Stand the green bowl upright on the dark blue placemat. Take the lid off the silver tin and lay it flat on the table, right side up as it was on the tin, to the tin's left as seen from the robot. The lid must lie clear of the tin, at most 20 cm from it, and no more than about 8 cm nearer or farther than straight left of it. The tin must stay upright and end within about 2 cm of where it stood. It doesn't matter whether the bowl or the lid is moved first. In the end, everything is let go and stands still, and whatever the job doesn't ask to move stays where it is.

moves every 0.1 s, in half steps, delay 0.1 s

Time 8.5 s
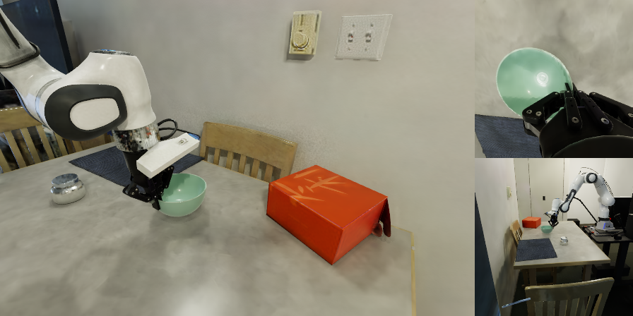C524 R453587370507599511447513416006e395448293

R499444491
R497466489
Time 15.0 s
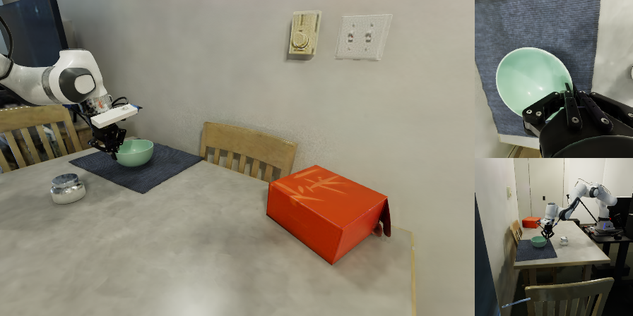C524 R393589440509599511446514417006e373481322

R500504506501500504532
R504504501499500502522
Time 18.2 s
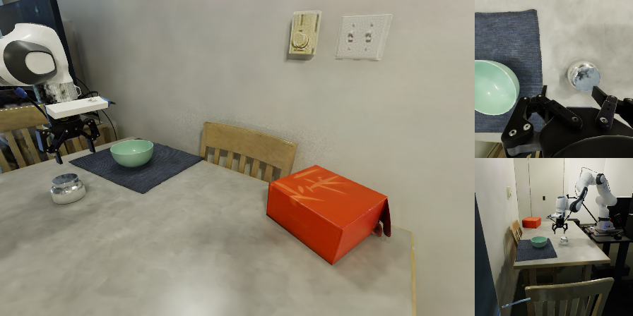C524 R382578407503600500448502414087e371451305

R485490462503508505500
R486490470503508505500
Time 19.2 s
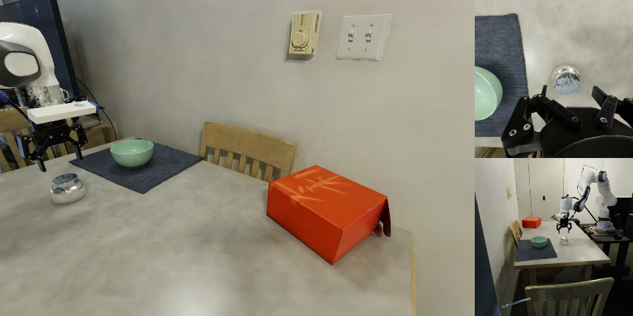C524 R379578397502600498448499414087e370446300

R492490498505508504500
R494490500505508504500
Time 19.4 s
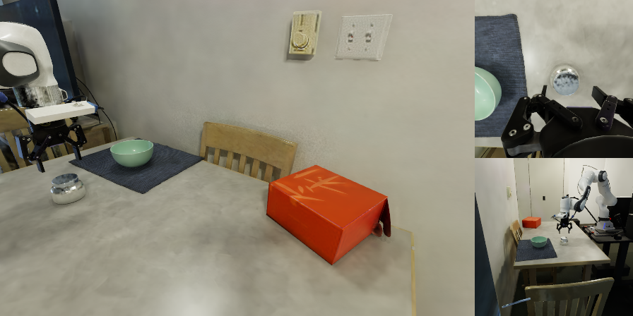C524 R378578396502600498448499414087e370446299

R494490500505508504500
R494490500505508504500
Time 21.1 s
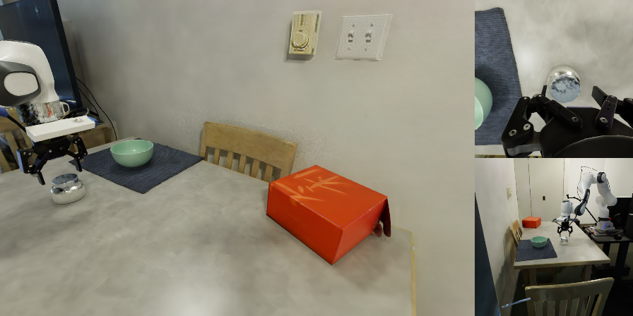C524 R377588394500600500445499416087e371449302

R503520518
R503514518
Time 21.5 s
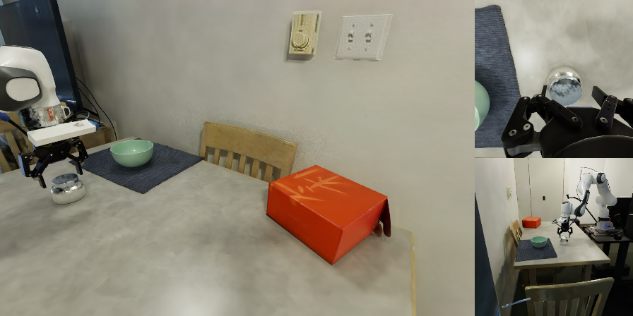C524 R377589395500600500445500416087e371450304

R503510511
R502508507498500499460
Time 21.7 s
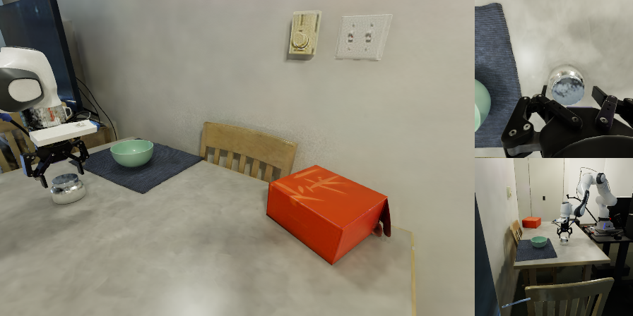C524 R377590396500600500445500416087e371451304

R501502503498500499460
R503498499498500499460
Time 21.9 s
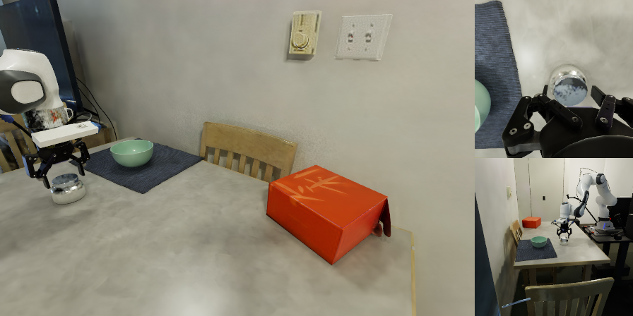C524 R377591397500600500445500416079e371452305

R501496496498500499460
R502496494498500499460
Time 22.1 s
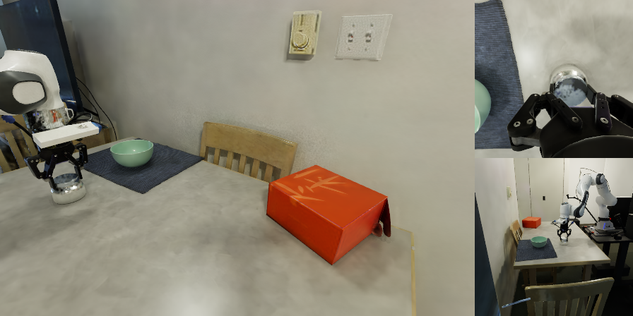C524 R377591397500600500445500416064e371452306

R502496494498500499460
R502496494500500500460
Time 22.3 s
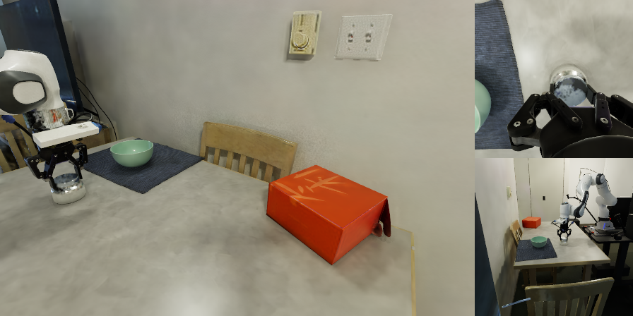C524 R377591397500600500445500416063e371452306

R502496494
R502496494
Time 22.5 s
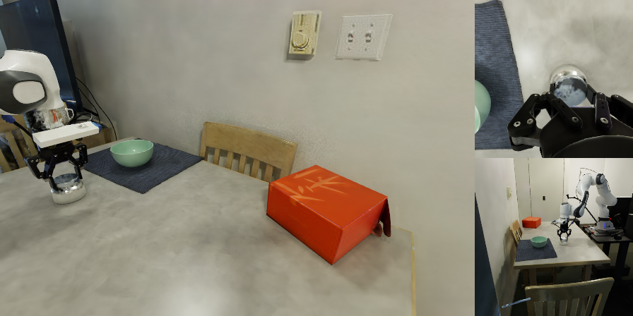C524 R378591397500600500445500416063e371452306

R499496496
R499496496
R499482496
R499468496
R500452494
R500442494
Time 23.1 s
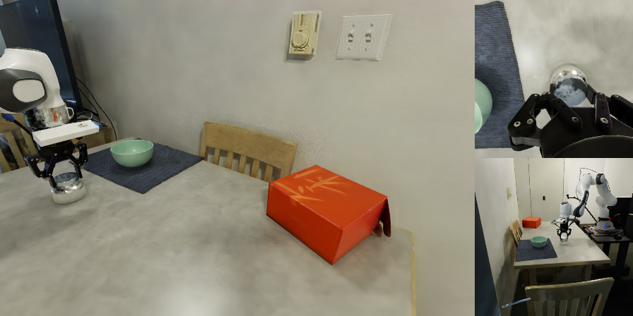C524 R378590398500600500445500416063e371452305

R499452491
R499470491
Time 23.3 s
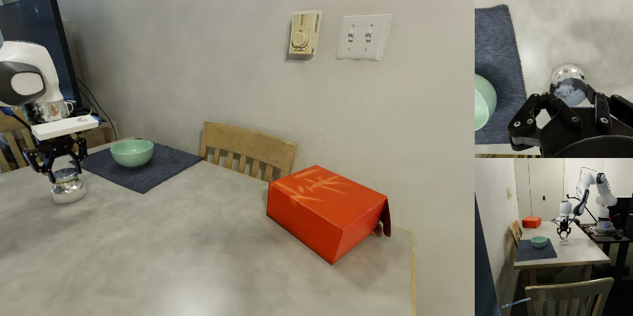C524 R378586398500600500445500416063e371450303

R497486489
R497498489
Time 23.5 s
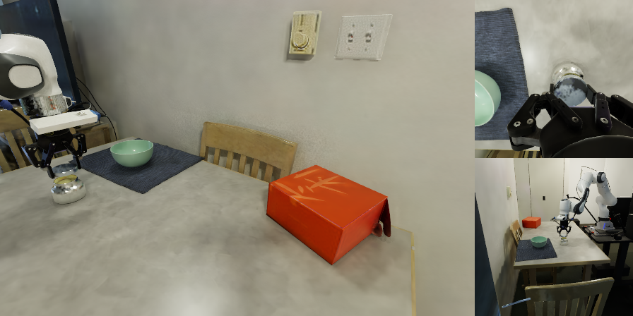C524 R378583398500600500445500416063e371449302

R497502489
R497500491
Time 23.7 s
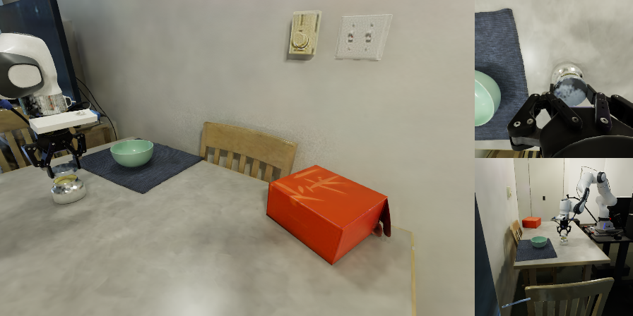C524 R378583398500600500445500416063e371448302

R496498492
R497496495
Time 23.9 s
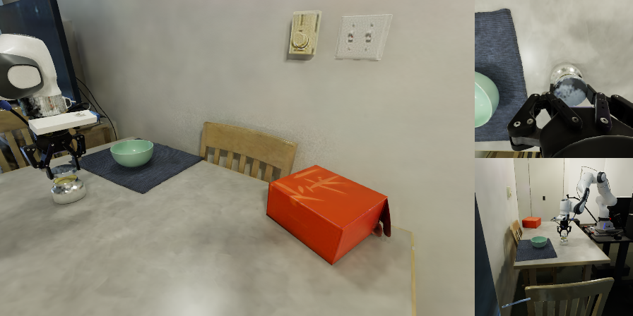C524 R378584397500600500445499416063e371448302

R499496497
hold
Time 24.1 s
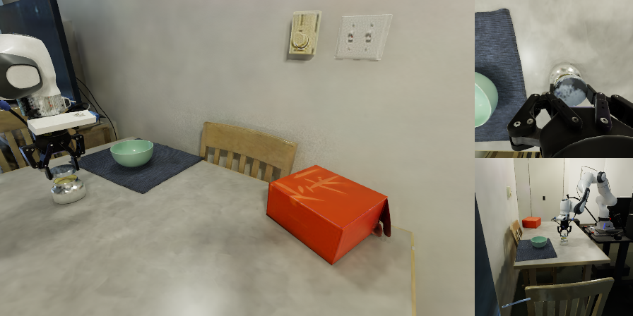C524 R378583397500600499445499416063e371448302

hold
hold
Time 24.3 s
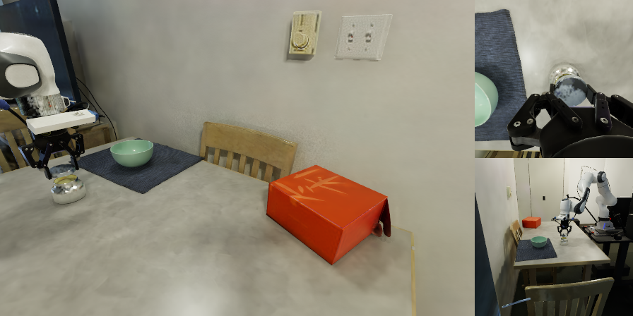C524 R377583396500600499445499416063e371448301

hold
R501502504
R501502504
R501502504
R501502504
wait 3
R478502516
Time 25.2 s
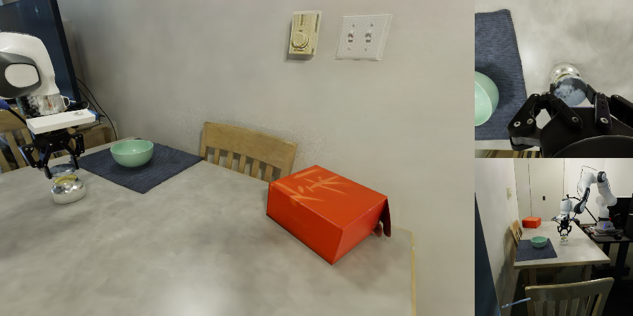C524 R377583396500600500445500416063e371448301

R454502532
R432504548
R418506560
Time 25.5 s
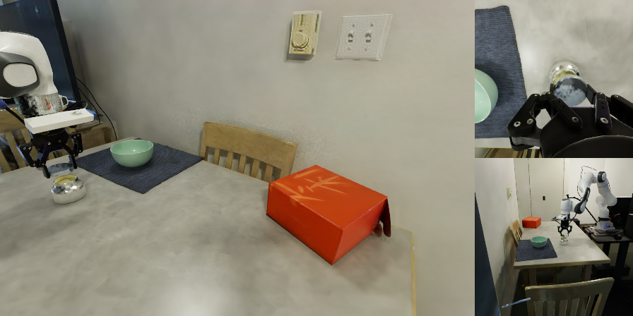C524 R375582398499600501445500416063e370448301

R412510564
R417526564
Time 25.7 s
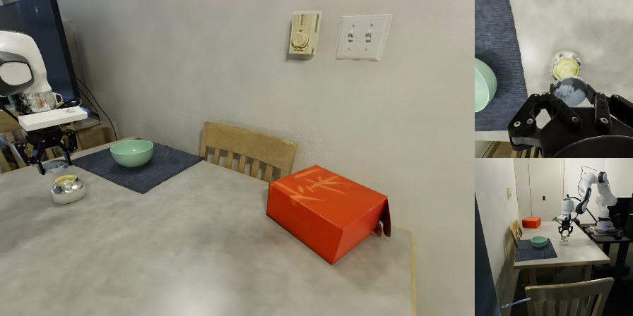C524 R368582401499600502446501416063e369449303

R423540564495500496490
R433548558495500496490
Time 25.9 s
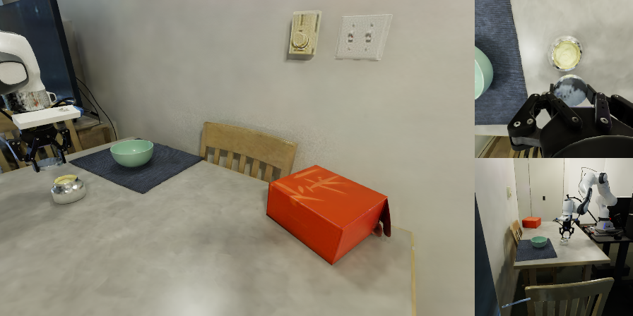C524 R362582405499600502446501416063e367451305

R454566546494500498490
R472574535494502498490
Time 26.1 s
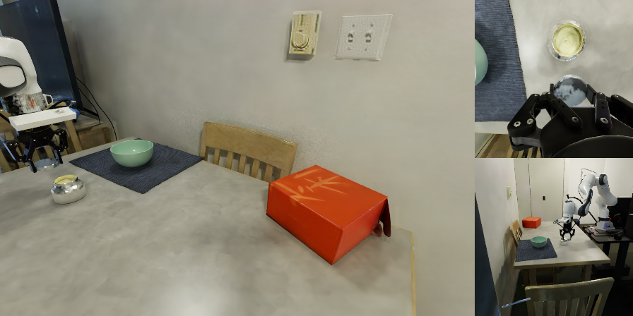C524 R357585408499600502446501416063e365455308

R485574527494502498490
R493566523
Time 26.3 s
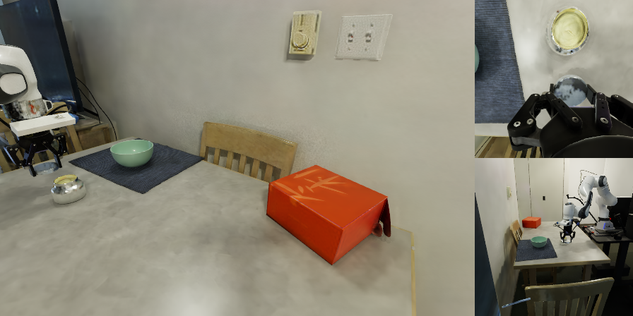C524 R354590409499600501446500416063e364458311

R493554523
R493544521
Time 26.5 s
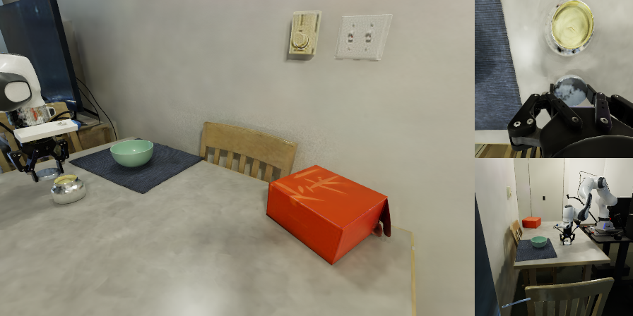C524 R354595410499600500446499416063e364461313

R494536519
R494532519
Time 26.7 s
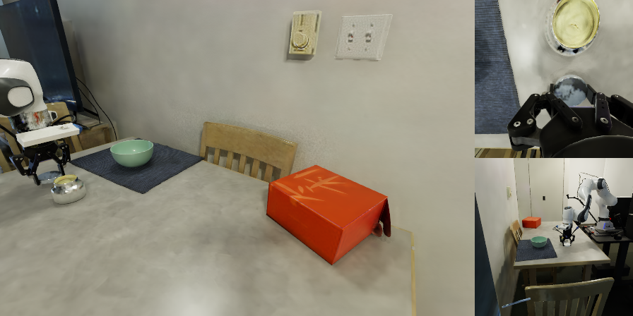C524 R354597410499600499446499416063e364463314

R493530517
R493524517
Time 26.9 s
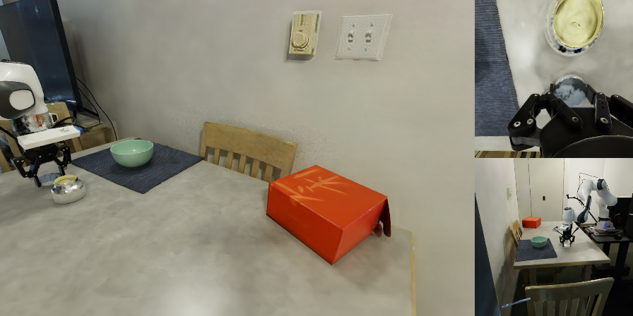C524 R354599410499600499446499416063e364465315

R493526515
R495526515
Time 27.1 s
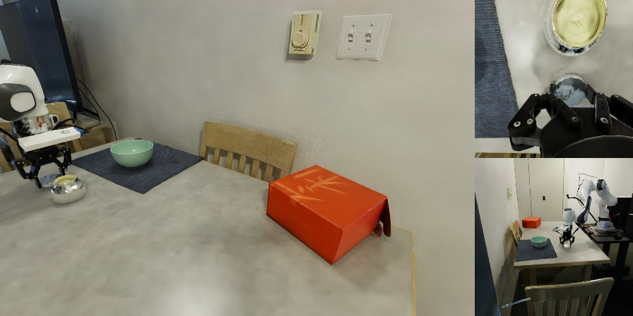C524 R354600410499600499446499416063e364465315

R495524515
R495518515
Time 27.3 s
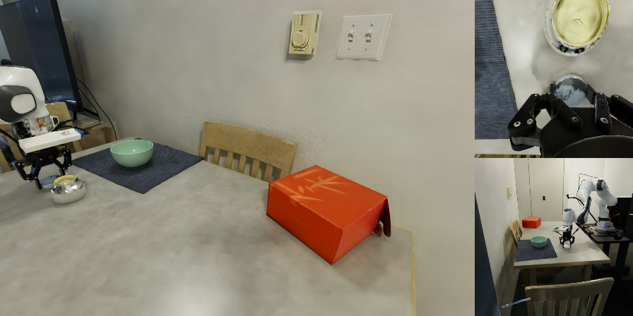C524 R354601410499600499446499416063e364466316

R495514515
R495512515
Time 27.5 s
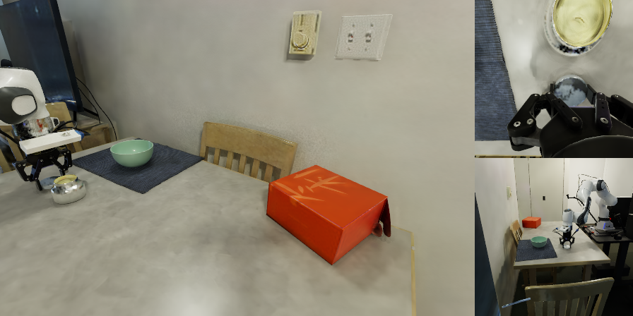C524 R354602410499600499446499416063e364466316

R496510513
R496510513501500496524
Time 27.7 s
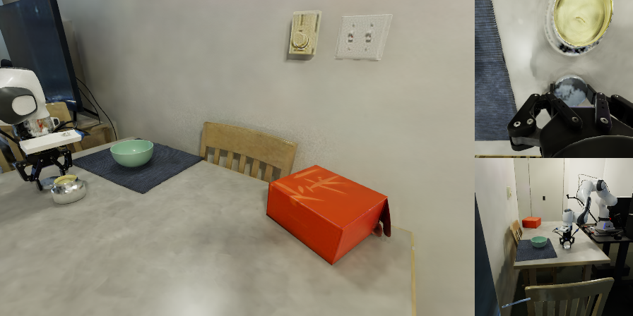C524 R354602411499600500446499416063e364467316

R496510511501500496524
R498508508499500497524
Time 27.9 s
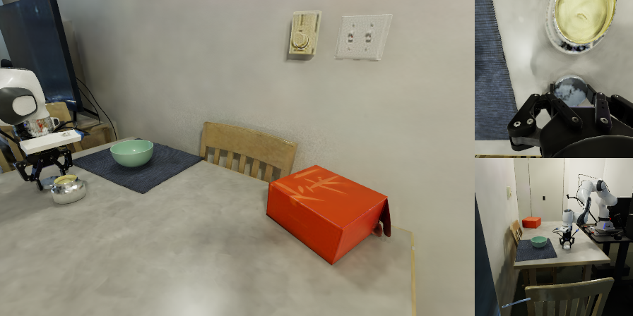C524 R354602411499600500446499416067e364467316

R503506505499500497517
R506502502499500497507
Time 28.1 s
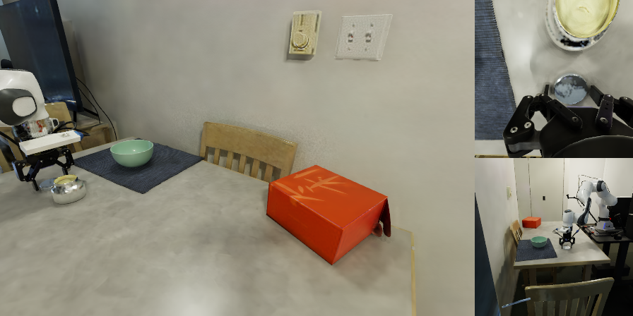C524 R353603412499600500446500416084e363468317

R507498498
R504496495
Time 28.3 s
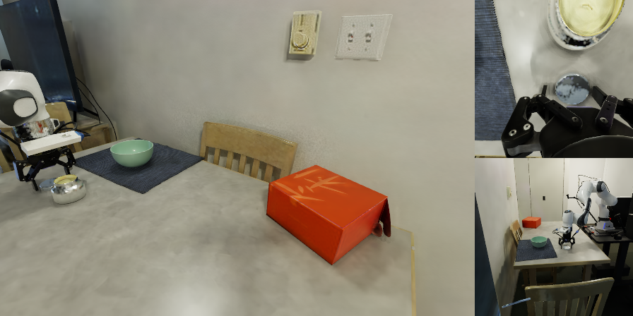C524 R353604413500600500446500416087e363469317

R502496494
R500496494
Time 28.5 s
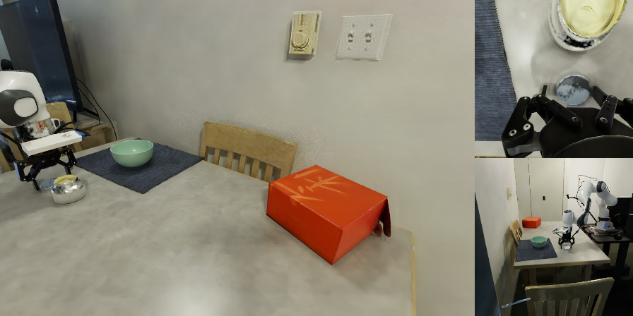C524 R354604413500600500446500416087e363469317

R500496494
R499496496
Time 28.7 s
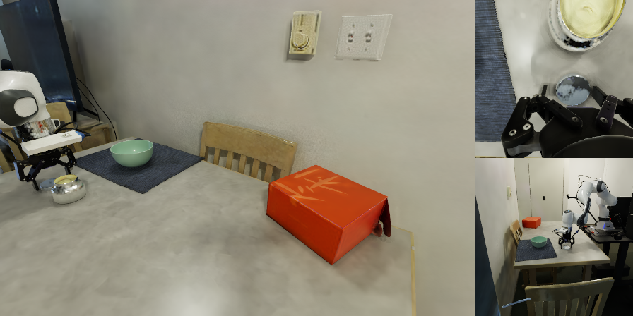C524 R354604413500600500446500416087e363469317

R499496496
R501496498
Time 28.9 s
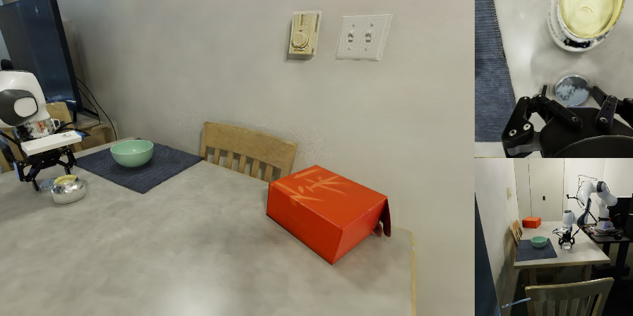C524 R354604413500600500446500416087e363469317

R501496498
R501496498
R501496498
R501496498
R501496498
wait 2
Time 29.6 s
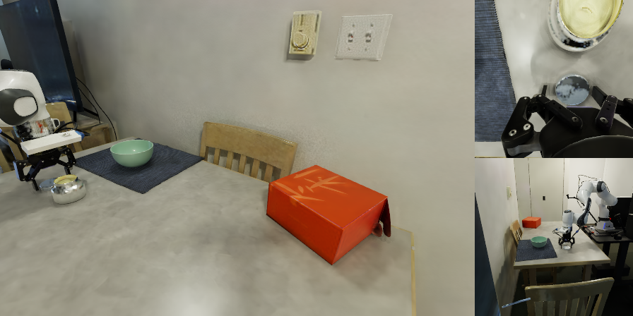C524 R353603413500600499446500416087e363469317

hold
hold
